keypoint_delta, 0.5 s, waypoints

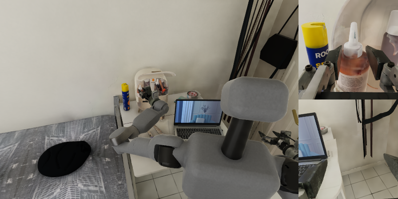R 714 830 727, -6 29 95, 100 3 5, 88. L -65 809 1141, -49 10 86, 87 0 50, 38. Camera 1046, 0 62 78, 100 0 0

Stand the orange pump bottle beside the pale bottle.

L504498499479494488520494510
